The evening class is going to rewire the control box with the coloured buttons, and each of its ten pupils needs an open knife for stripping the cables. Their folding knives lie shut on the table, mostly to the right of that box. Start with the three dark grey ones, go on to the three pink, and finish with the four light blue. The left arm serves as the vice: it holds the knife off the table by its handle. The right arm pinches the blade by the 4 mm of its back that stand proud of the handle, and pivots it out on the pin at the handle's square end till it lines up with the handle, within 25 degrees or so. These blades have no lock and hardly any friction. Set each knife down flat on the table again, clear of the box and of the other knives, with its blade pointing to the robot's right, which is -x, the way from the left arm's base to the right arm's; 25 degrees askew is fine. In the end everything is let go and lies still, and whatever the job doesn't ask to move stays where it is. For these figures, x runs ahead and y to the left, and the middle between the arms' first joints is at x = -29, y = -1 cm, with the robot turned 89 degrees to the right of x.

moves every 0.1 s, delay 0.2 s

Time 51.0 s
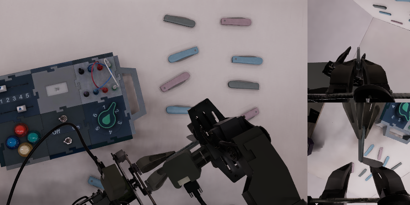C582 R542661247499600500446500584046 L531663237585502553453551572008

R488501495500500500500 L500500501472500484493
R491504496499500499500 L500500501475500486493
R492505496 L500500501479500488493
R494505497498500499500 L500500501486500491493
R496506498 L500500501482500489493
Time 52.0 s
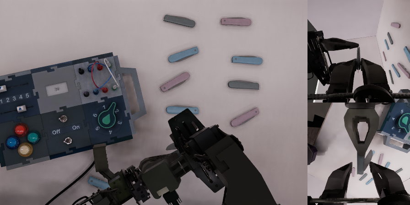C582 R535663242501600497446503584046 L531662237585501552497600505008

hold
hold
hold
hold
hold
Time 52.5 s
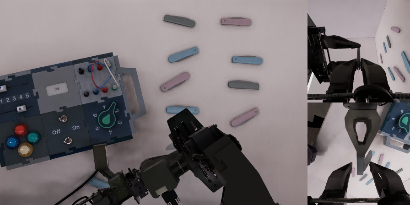C582 R535664242501600496446504584046 L531662237585501552500600498008

hold
R499494500501500501500
R499487500504500502500
R498480500505500503500
R498479499505500503500
R498481499504500502500
R497483500504500502500
R497486502504500502500
R497487502504500502500 L500500500509500505493
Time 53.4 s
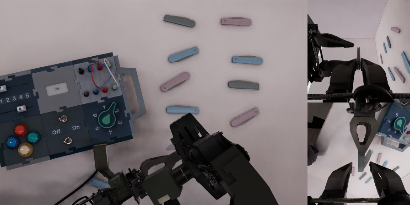C582 R534659241499600500446499584046 L531662237586501552500600498008

R497487502504500503500 L499500500518500510493
R496486501505500503500 L499501500523500513493
R495486501505500503500 L500501500524500513493
R496489500504500502500 L499501500518500510493
R498492501503500501500 L499502500528500516493
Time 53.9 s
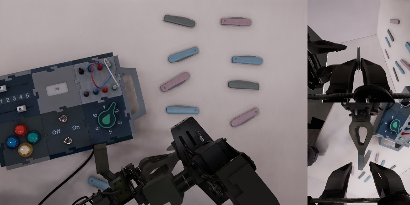C582 R534655240496600503446495584046 L531662237585501552487597520008

R500494502 L499503500541500525493
R500496503 L500503500550500529493
R500496502 L500503500551500530493
R500496502501500501476 L500503500551500530493
R499495503501500501476 L500503501551500530493
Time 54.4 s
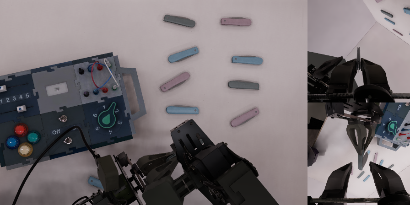C582 R533654239495600505446493584046 L531662237585501553457559568008

R499496502501500501486 L499504500532500519493
R500496502 L499503501512500507493
R500496503 L499504501
R500496503 L499504502
R500496503 L499504501
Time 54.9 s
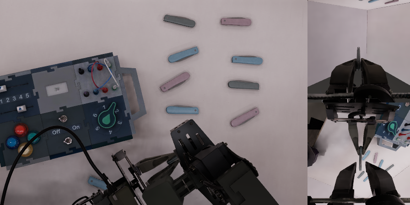C582 R533654239495600505447493584023 L531662237585501553447501585008

R499496503 L499504501
R499496503 L499505501
R500496502 L499505501
R500496503 L499504501
R500496503 L499505501
R500496503 L499504501
R499496503 L499505501
R499496502 L499504501
R500496503 L499505501
R500496503 L499505501
R500496503 L499504501
R500496503 L499505501
R500496503 L499505501
R499496503 L499504501
R499496502 L499503500
R499496503 L500501501
R499496503
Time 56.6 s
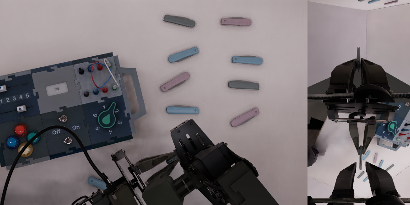C582 R533654239495600505447493584023 L531663237584501554446501584008

R499496503
R499496503
R499496503
R499500503
R499504504500500499500
R499507504499500499500
R499507503
R500507503498500499495
R500507502498500498495
R500508501497500498495
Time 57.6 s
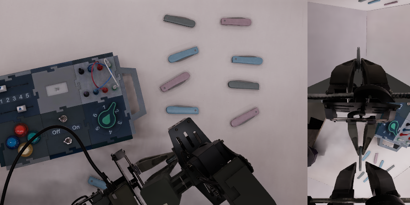C582 R532655240496600504446494584023 L531663237584501554446501584008

R500506502
R500503503499500499495
R499500502500500500495
R500499502500500500495
R500499503501500500495
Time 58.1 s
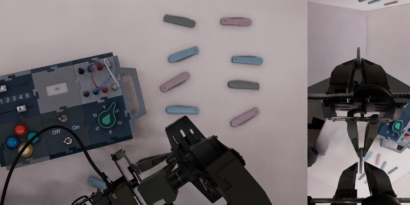C582 R532658240498600501446498584015 L531663237584501554446501584008

R500499503501500500495
R500499503
R500499502
R500499502
hold
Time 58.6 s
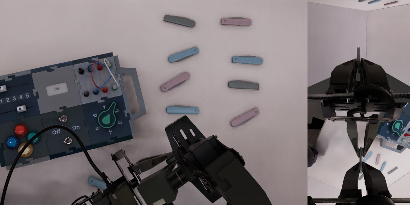C582 R532658240498600501446498584004 L531663237584501553446501584008

R500499502
R500499502500500500496
R499498502
hold
hold
hold
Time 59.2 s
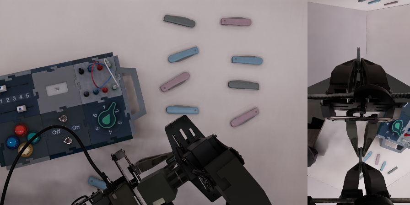C582 R532658240498600501446498584002 L531663237584501554446501584008

R500499501501500500508
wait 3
R502496501501500501500
R503493502502500502500
R505490503503500502500
R506489504503500502500
R507488505504500502500 L499503499
R508489505504500502508 L499502499
R507491504503500502500 L499502499
R505494503 L499502499
